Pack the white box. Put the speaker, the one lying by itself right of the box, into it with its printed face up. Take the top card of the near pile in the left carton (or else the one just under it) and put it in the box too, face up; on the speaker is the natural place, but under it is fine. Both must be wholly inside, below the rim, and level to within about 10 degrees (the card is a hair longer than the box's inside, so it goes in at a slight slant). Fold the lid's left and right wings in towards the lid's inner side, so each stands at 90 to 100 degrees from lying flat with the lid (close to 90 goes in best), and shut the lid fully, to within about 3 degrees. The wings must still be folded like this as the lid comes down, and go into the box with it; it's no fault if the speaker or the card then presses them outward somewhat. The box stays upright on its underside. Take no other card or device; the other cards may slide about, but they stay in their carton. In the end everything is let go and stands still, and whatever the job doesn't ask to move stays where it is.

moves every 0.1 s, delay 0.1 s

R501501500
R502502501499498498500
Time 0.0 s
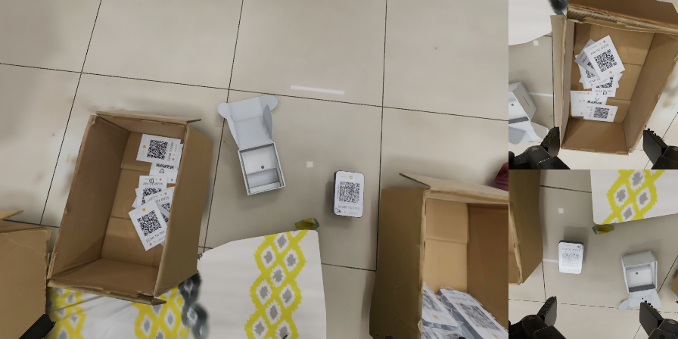C582 R553573205502588548400500504087 L417575208500589546400500501088

R505505503498495497500
R508508505496491494500
R511510507495488493500
R513512509494486491500
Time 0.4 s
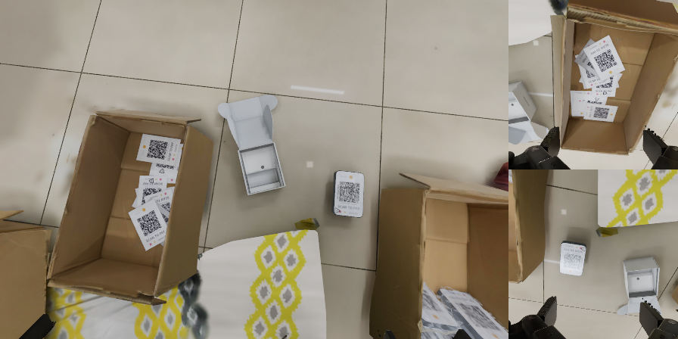C582 R555575206502589546400504497087 L417575208500589546400500501088

R515515511493484490500
R517517512492481489500
R518520514491478488500
R519522516490476487500
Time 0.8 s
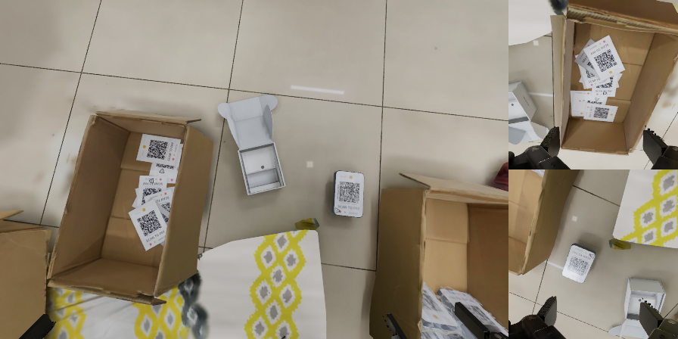C582 R560581209505592538404515475087 L417575208500589546400500501088

R519525518489474486500
R520527519488472486500
R519529521488470486500
R518531522487468486500
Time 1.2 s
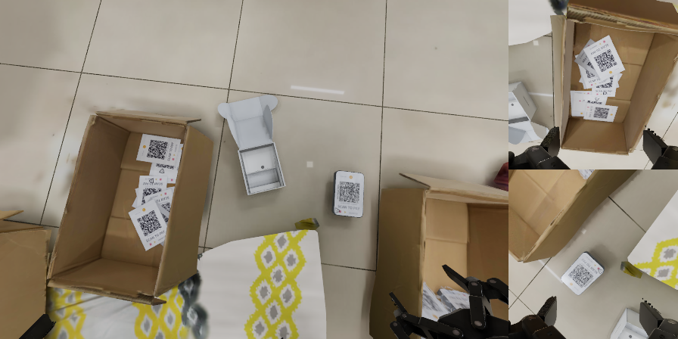C582 R567590215510596527422525443087 L417575208500589546400500501088

R517533524486467485500
R516535525484465486500
R515536526484465486500
R513537526483464487500
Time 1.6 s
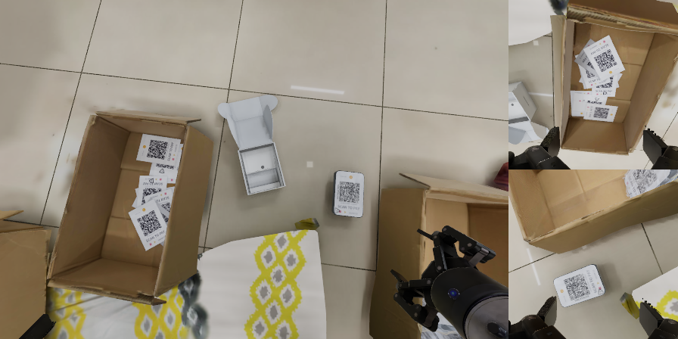C582 R573602224518597516457522413087 L417575208500589546400500501088

R511539526482464487500
R508540526481463487500
R506540526481464488500
R503539526481464489500
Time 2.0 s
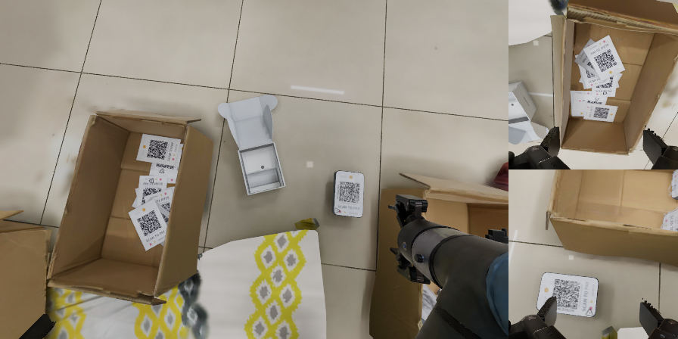C582 R577616233530595505503504400087 L417575208500589546400500501088

R502540525480465489500
R500538524480465489500
R498538523480467490500
R496536522480469491500
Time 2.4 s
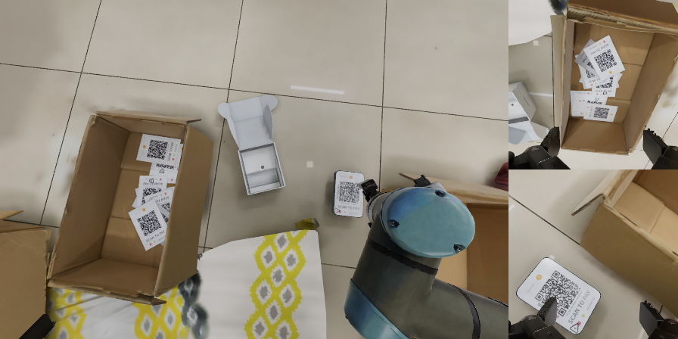C582 R578630241542591497544477413087 L417575208500589546400500501088

R494536520480470492500
R493534518480472492500
R493532517481474492500
R493529516482476493500
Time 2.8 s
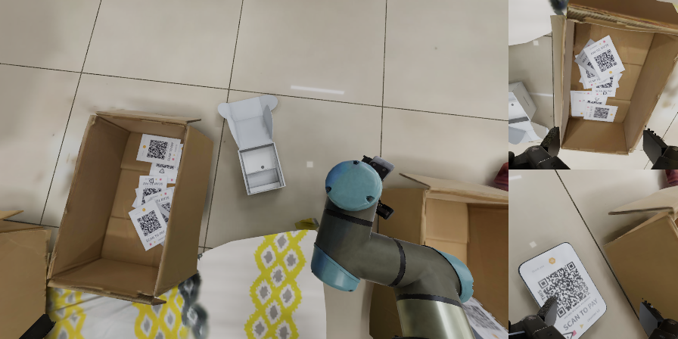C582 R576643248553584493567453443087 L417575208500589546400500501088

R492526513484478494500
R492523511485481494500
R492521509487484494500
R493518508489486495500
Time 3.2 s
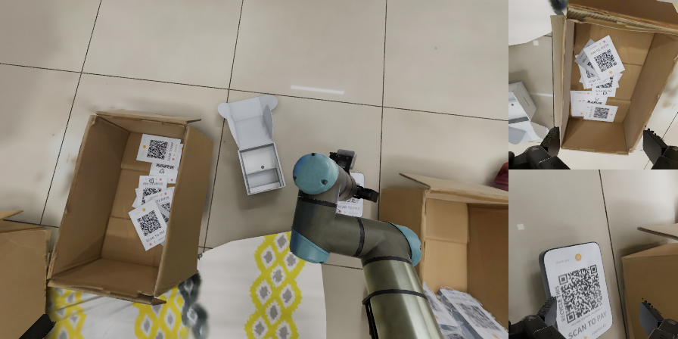C582 R573652253562578492574438473087 L417575208500589546400500501088

R494514506491489497500
R496510505493492498500
R497507502496495499500
R499503502
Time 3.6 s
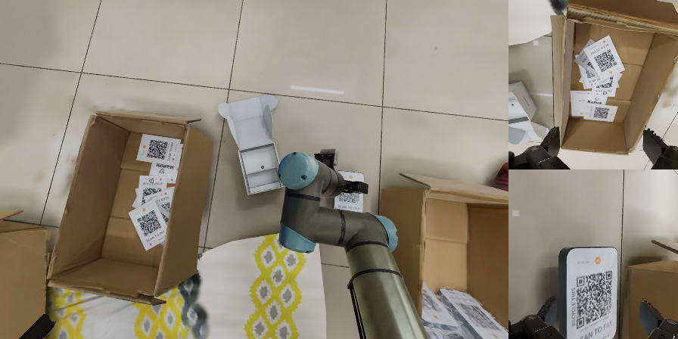C582 R571657255566575492574434490087 L417575208500589546400500501088

hold
hold
hold
hold
R502506500499500500489
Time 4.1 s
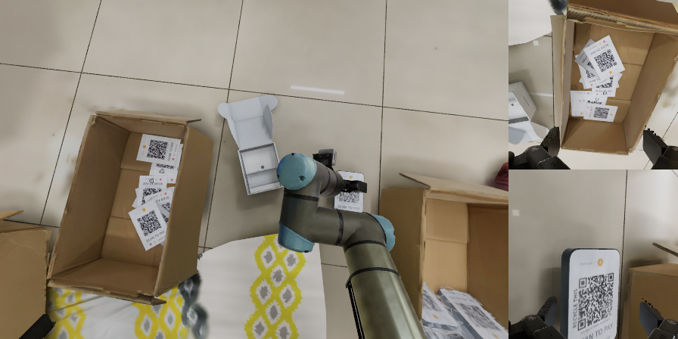C582 R571657255566575492574433491087 L417575208500589546400500501088

R505511499499500500489
R507515499500500500490
R508515499
R507516499500500500489
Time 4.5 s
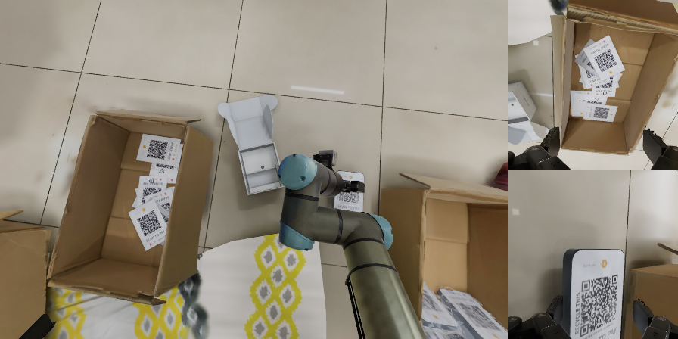C582 R572661255566574492574433491076 L417575208500589546400500501088

R508516498499500500489
R508516498500501500490
R507514498
R504510499500500500487
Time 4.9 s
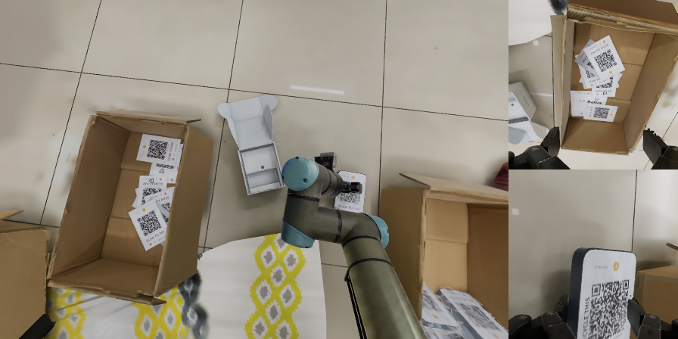C582 R575666255566574492574433491065 L417575208500589546400500501088

R502506499499500500487
R502501499499500500479
R502497499500500500491
R503493500500500500484
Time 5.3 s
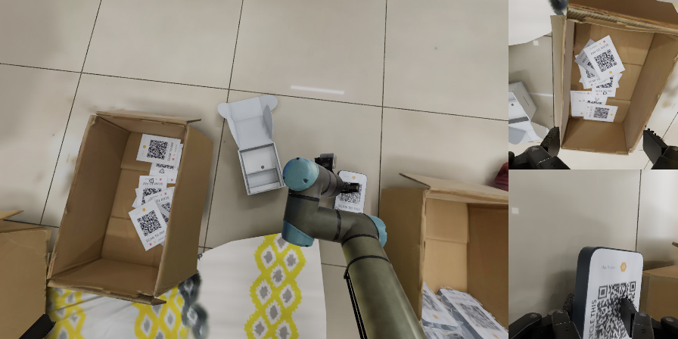C582 R576668254566574492574433492049 L417575208500589546400500501088

R503492500500500500492
R505491500500501500485
R506492499501500500490
R509491499501500500466
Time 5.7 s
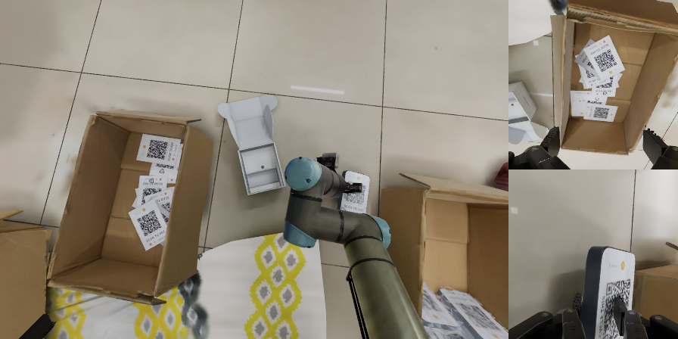C582 R577665254566574492574433491035 L417575208500589546400500501088

R510492499500500500469
R512493498500500500468
R513493498500500500471
R513491498500500500472
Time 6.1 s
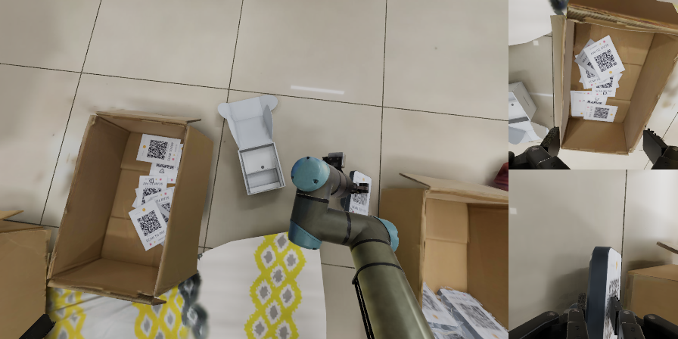C582 R580663254567574492574433491027 L417575208500589546400500501088

R512490499500501500474
R506486500500500500476
R501483501500500500479
R498481502500500500479
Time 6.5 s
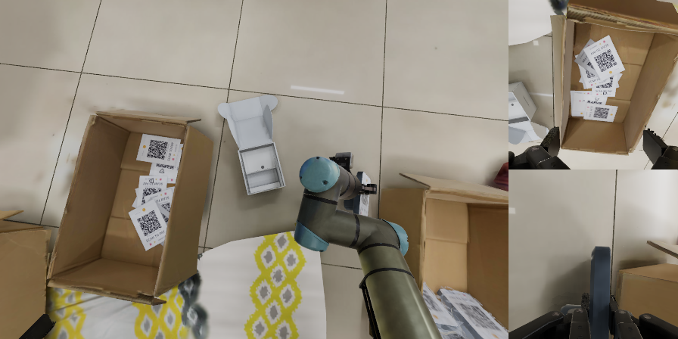C582 R584660253567574492574433491021 L417575208500589546400500501088

R497482502501500500479
R497482502
R497481502
R497482502
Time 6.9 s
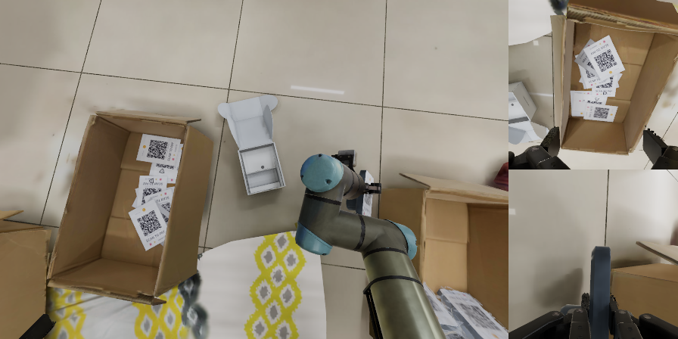C582 R583654254567574492574433491021 L417575208500589546400500501088

R497481502
R497481501
R497481501
R498484502
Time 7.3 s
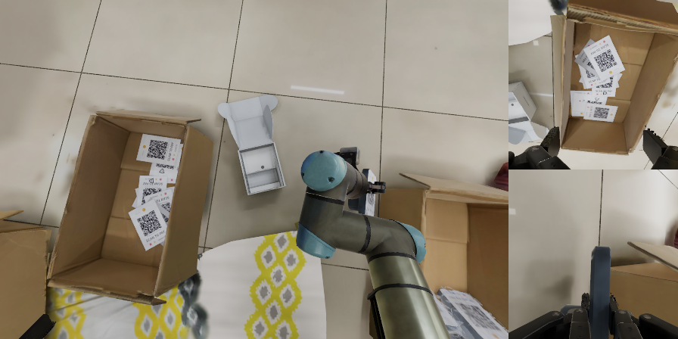C582 R582648254566574492574433492021 L417575208500589546400500501088

R497485502
R498483502
R497481501
R497481502
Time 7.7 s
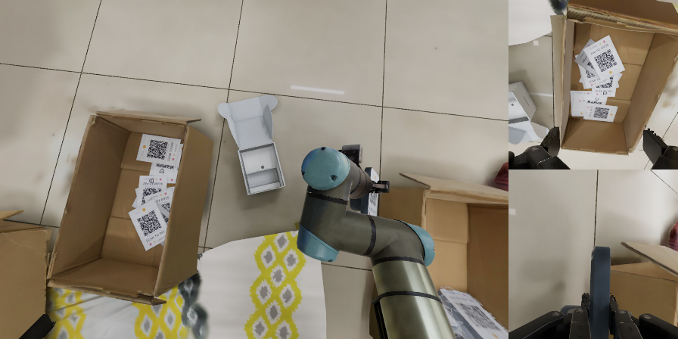C582 R581643254566574492574433492021 L417575208500589546400500501088

R497481501
R497481502
R498483501
R499489501
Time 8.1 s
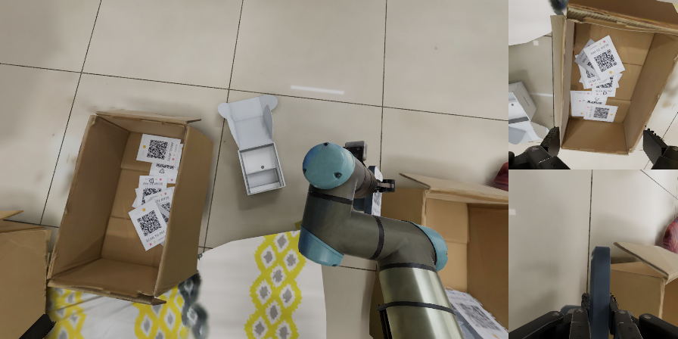C582 R580637254566574492574433491021 L417575208500589546400500501088

R500494501
R500497501
R500497501
hold
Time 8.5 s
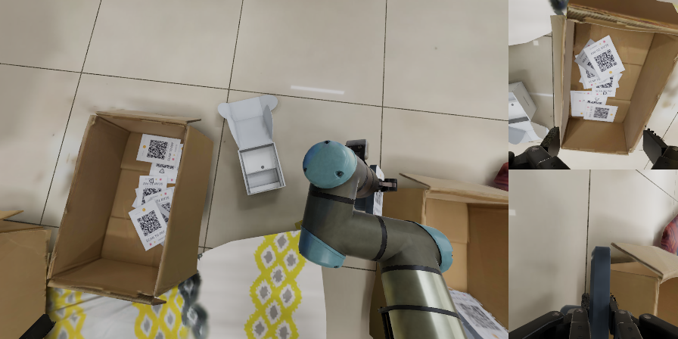C582 R580635255566574492574433491021 L417575208500589546400500501088

hold
hold
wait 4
R491500505500499500490
R465500518500494499490
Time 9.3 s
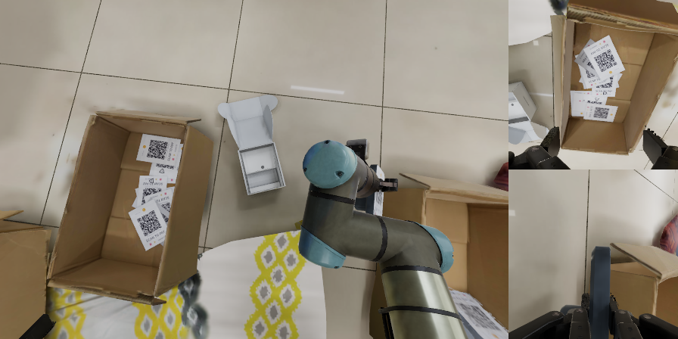C582 R579635255567574492574433491021 L417575208500589546400500501088

R428500534501488498490
R392502544502482498490
R369502543503479498490
R358503534503478498490
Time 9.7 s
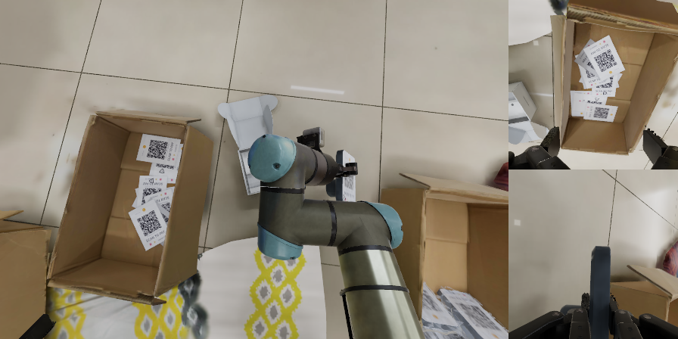C582 R552634267568573505573432501021 L417575208500589546400500501088

R363503521503480498490
R384504509503483498490
R423503502502489499490
R465503500500495499490
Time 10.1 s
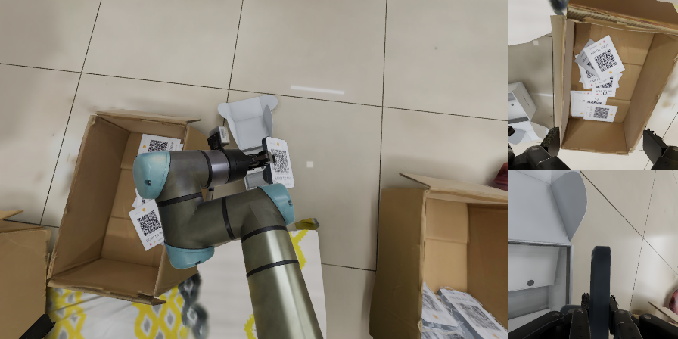C582 R506634274567571524569430515021 L417575208500589546400500501088

R492502500
R500503500
R500502500
R500502500
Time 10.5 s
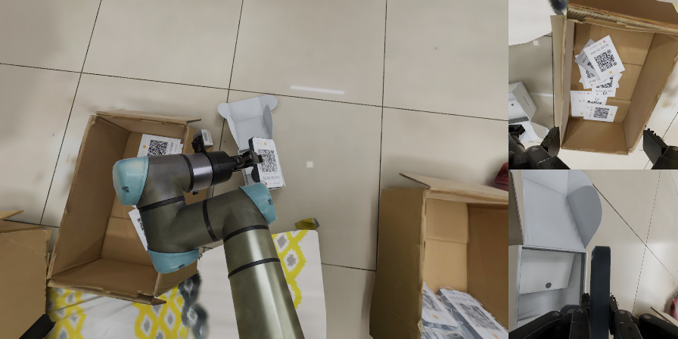C582 R501634274566570525568429517021 L417575208500589546400500501088

R500502500
R500502500
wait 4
R500503500502499502490 L500500500500507504500
R500506500503499503490 L500500500500514507500
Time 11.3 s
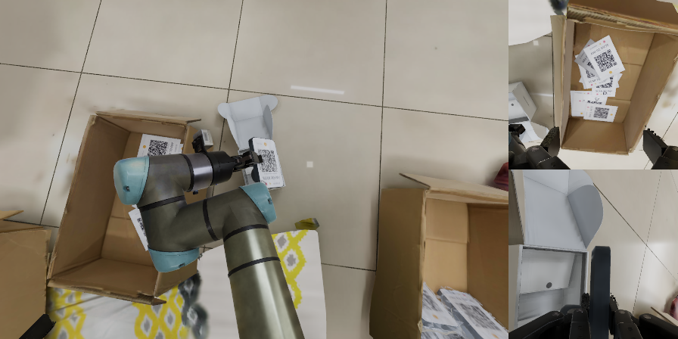C582 R501635274566570526568429517021 L417575208500589546400499501088

R501509499503499504490 L500500500500519510494
R502508499503500503490 L500500500500519510494
R501510499502500502490 L500500500500519510491
R501511499 L500500500500520510500
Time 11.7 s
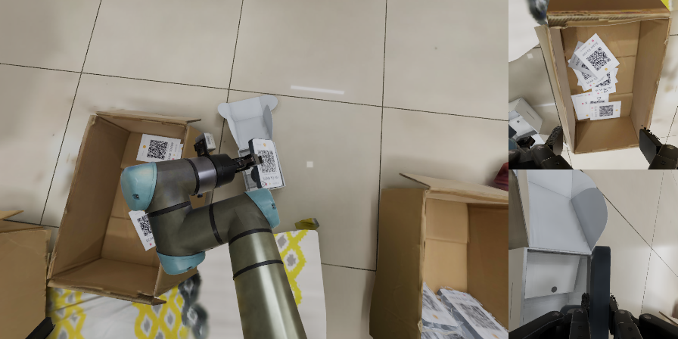C582 R501638274563572529571431515021 L417575208500589546403488523082

R501512500 L500500500500519510494
R501514499 L500500500500519510500
R501514500 L500500500500519510494
R501514499 L500500500500520510500
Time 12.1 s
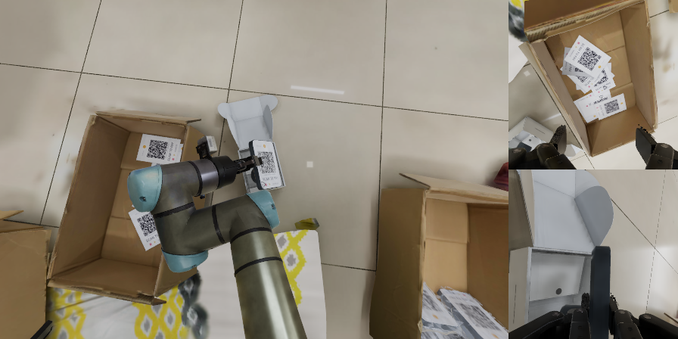C582 R501642274563572529571431515021 L417575208500589546414476545075

R501514499 L500500500500519510494
R501514499 L500500501500519510500
R500512500 L500500501500519510495
R501510500 L500500500500520510500
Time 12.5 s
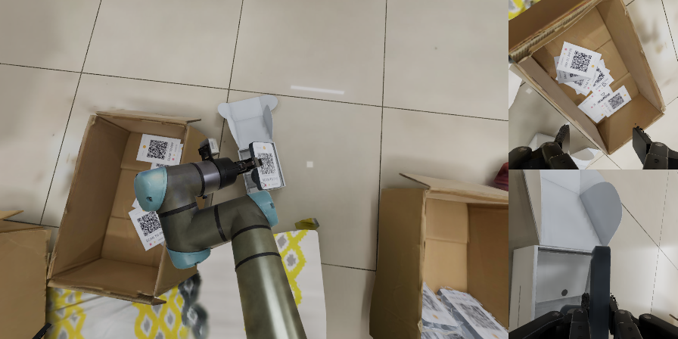C582 R501647274563572529571431515021 L417575208500589546431467564069

R501507500 L500499500500519510494
R501505499 L500499500500519510500
R502502500 L500499500500519510494
R503500500 L500500500500520510500
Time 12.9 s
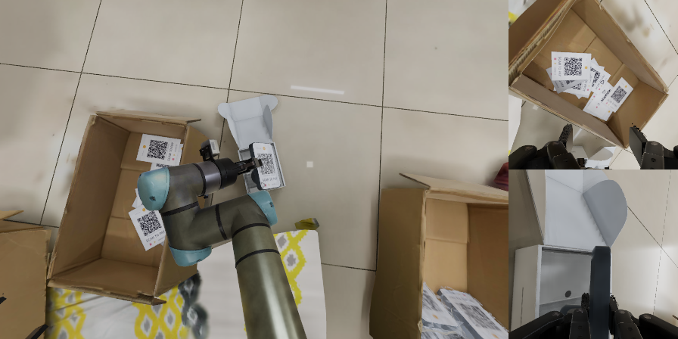C582 R501649274563572529571431515021 L417575208500589546453459578063

R504499500500500501514 L500500500500519510494
R503499500500500501513 L500500501500519510500
R501501499500500501513 L500500501500519510494
R498504499500500500506 L500500500500520511500
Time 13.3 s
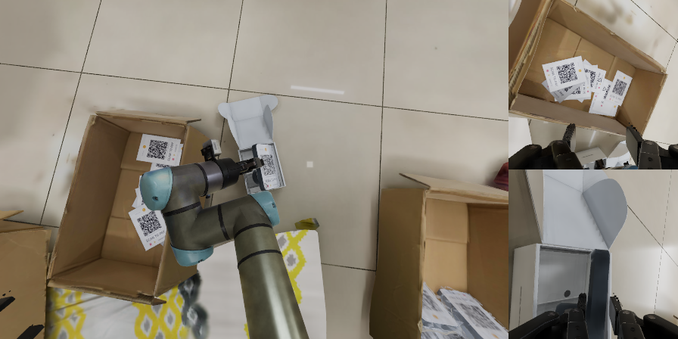C582 R502649274563572529572432515031 L417575208500589546478455587057

R496506499 L500499500500519510494
R494509498 L500499500500519510500
R494509498 L500500500500519510494
R494509498 L500500500500519510500
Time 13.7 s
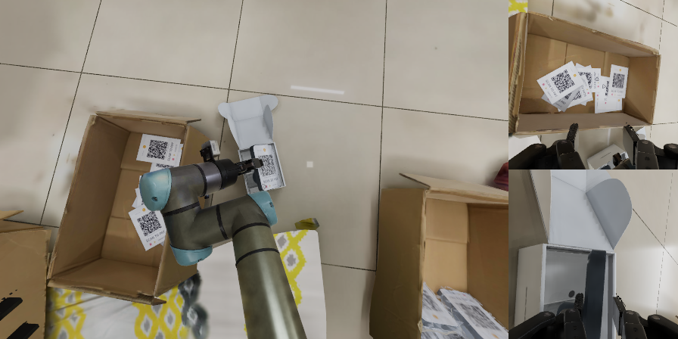C582 R500651274563572529572432515034 L417575208500589546506454588051

R495509498 L500500500500519510495
R495509499 L500500500499519510500
R495508498 L500500500500520510494
R494507498 L500500500500520510500
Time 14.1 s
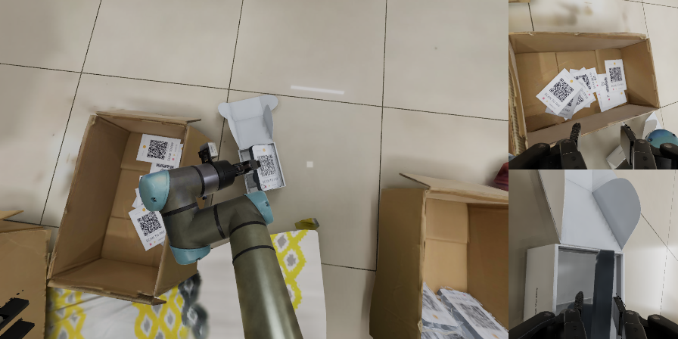C582 R499654274563572529572432515034 L417575208500589546532456584045

R492502498 L500500500500519510494
R491500498 L500500500500519511500
R491492498 L500500501500518510494
R491488498 L500500501500517509500
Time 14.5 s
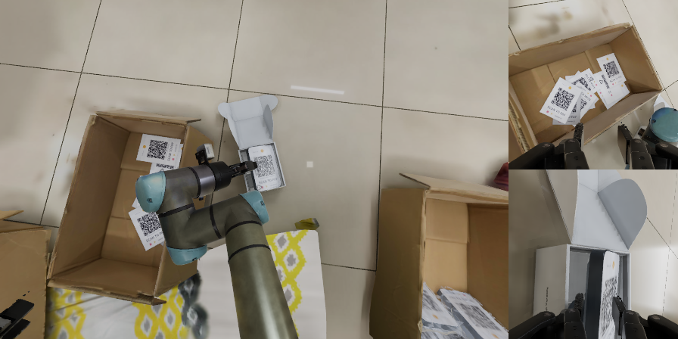C582 R496655273563572529572432515034 L417575208500589546557462573039

R493487498 L500500500500512506500
R494485499 L500500500500510505500
R496485499 L500500500500508504500
R496483499 L500500500500509505500
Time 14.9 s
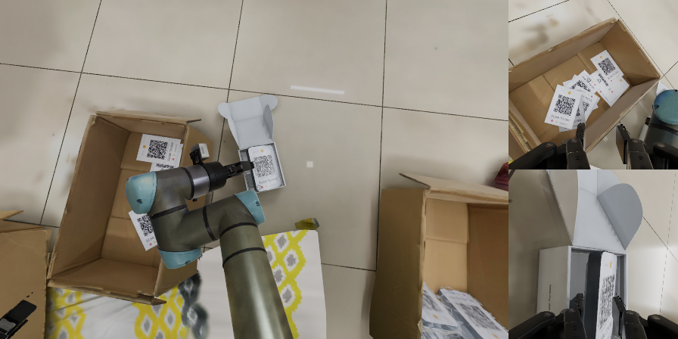C582 R493651272563572529572432515034 L417575208500589546571467563036

R496485499 L500500500500508504500
R496486499 L500501500500507504500
R498490500 L500501500500504502500
R499491500 L500501500500503502494
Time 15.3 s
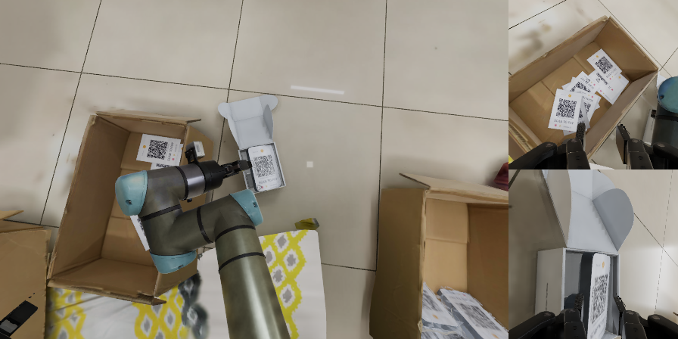C582 R492646272563572529572432515034 L417575208500589546578471556036

R500491500 L500500500500503501494
R500489500 L500500500500503502494
R500490500 L500500500500503502500
R500490500 L500500500500503502500
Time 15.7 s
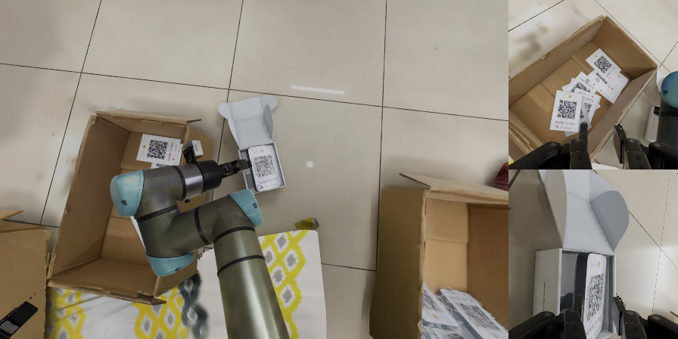C582 R492643272563572529572432515034 L417575208500589546580473553030

R500491500 L500500500500503501500
R500492500
R499493500 L500500500500502501500
R499493500
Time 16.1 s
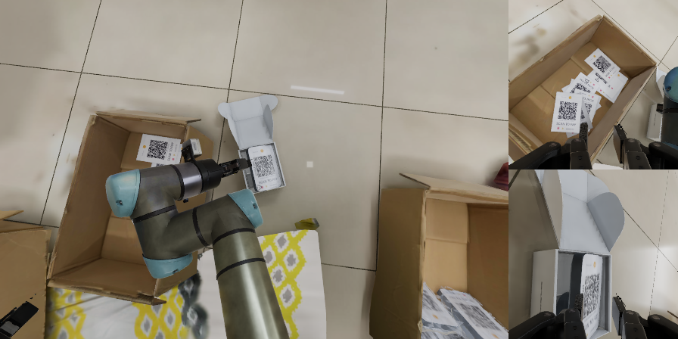C582 R492641272563572529572432515034 L417575208500589546582474551030

R499493500 L499500500500502501500
R500494500 L500500500500502501500
R500495500
R500495500
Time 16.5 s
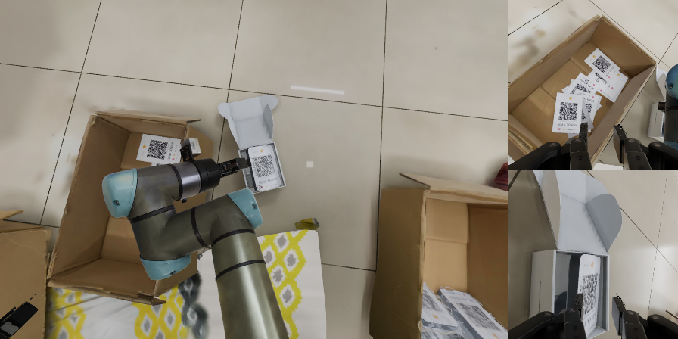C582 R492639272563572529572432515034 L417575208500589546583475549030

R500495500 L499500500500501501500
R500495500
R500495500 L499500500500502501500
R500495500
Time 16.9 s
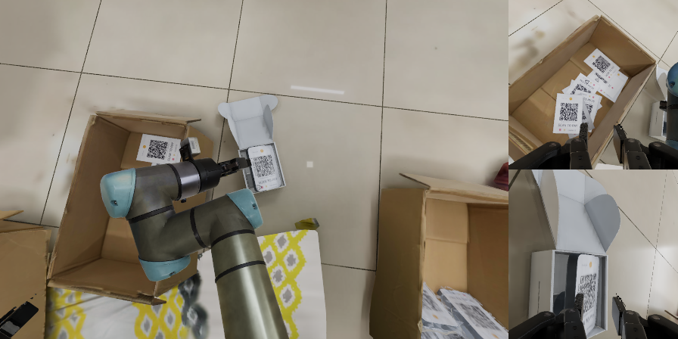C582 R492638272563572529572432515034 L417575208500589546584475548030

R500495499
R500495500 L501500500500501501500
R500495500
R500496500 L500500500500502501500
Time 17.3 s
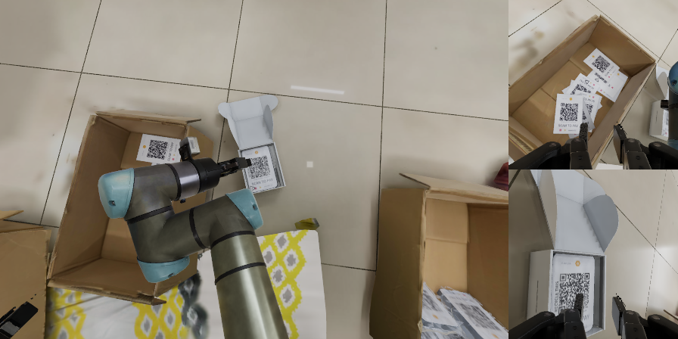C582 R492637272563572529572432515034 L417575208500589546585476547030

R500496499
R500496500
R500497500
R500498500
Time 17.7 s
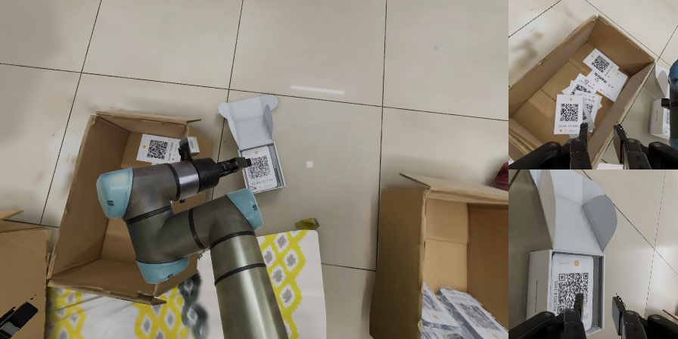C582 R492636272563572529572432515034 L417575208500589546586476546030

hold
hold
hold
hold
hold
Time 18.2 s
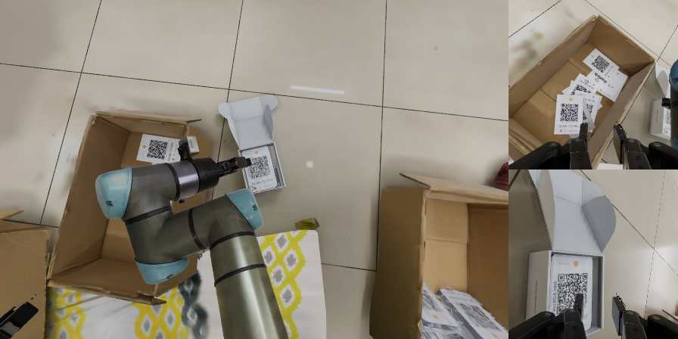C582 R492636272563572529572432515034 L417575208500589546586476546030

hold
L501507504499501500500
L501526514496501499500
L500553527492502497500
L495582536488503495500
L488605536486503492500
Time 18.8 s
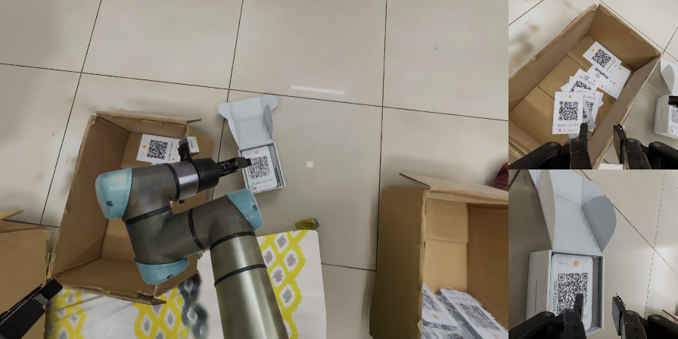C582 R492636272563572529572432515034 L417587214502591541586477545030

L480621528486503489500
L473627514488502486500
L470624499490502485500
L471613485492501485500
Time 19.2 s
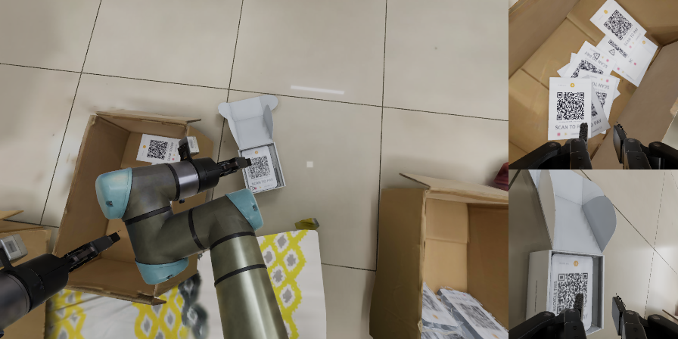C582 R492636272563572529572432515034 L410630222517595525584473546030

L477594477495501486500
L484571476497500488500
L491543482499500492500
L496519491499500497500
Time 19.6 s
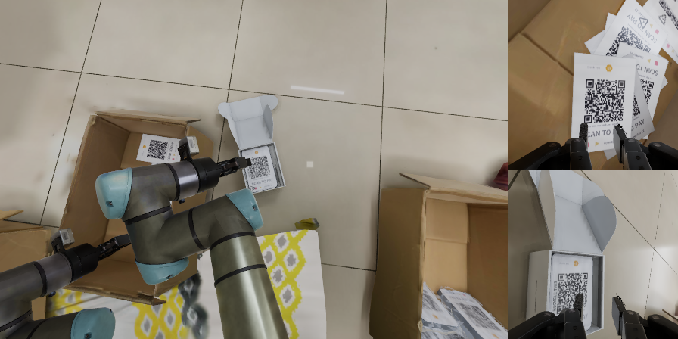C582 R492636272563572529572432515034 L402662215533593519579462548030

L499504498
hold
hold
hold
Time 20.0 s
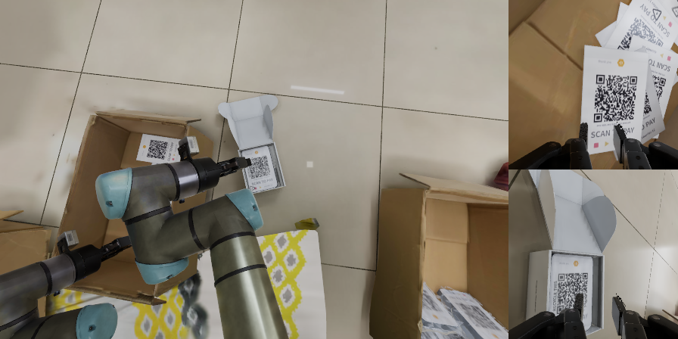C582 R492636272563572529572432515034 L401665214534592518579462548030

hold
R498500500499499500500
R493500499496496500500
R485500498492492501500
R476499497487488501500
R469499494484485502500
R462498491480481502500
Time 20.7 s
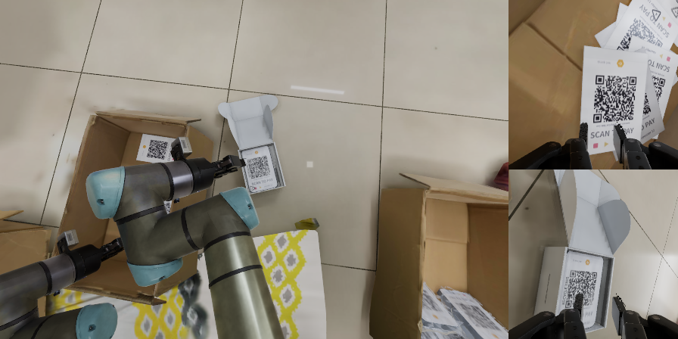C582 R486636271559576527570435530034 L401664214534592518579461548030

R457499487478478503500
R452497484476475503500
R450495480475473504500
R448493475474471505500
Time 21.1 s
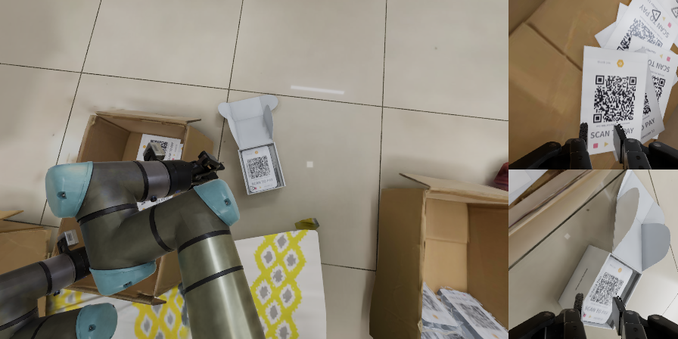C582 R471635266549585520559451564034 L401664214534592518579461548030

R447490471473469506500
R447488467474469507500
R448485464475469508500
R451483461476470508500
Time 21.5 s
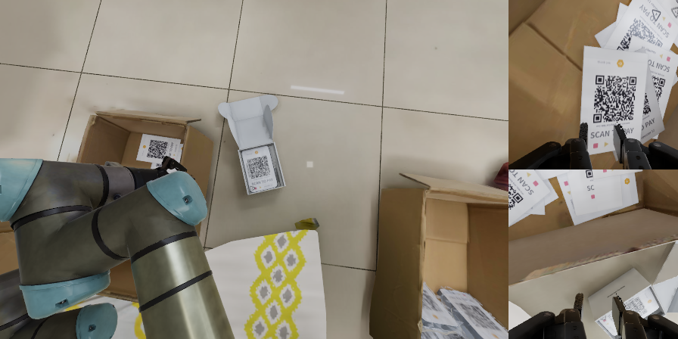C582 R452630255537593507531481593034 L401664214534592518579461548030

R454481460477471509500
R457481461479472509500
R461481462482475509500
R466482465484477509500
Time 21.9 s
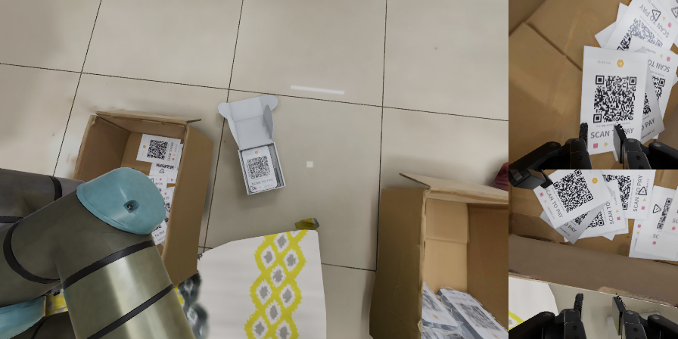C582 R436623241526596491496510599034 L401664214534592518579461548030

R472483468486481508500
R477486474489484507500
R482489480492489505500
R489494488495493503500
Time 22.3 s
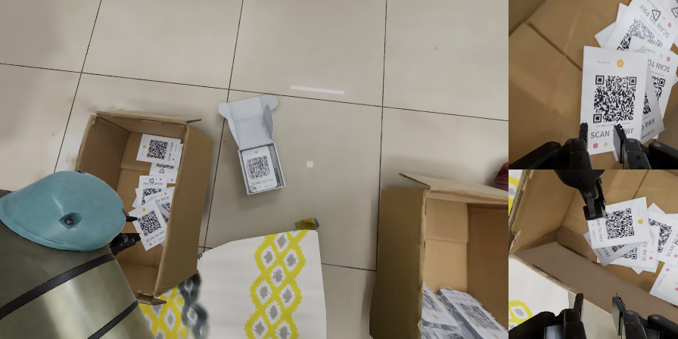C582 R427617230520596481471524593034 L401664214534592518579461548030

R495498495498497501500
R498501499
hold
hold
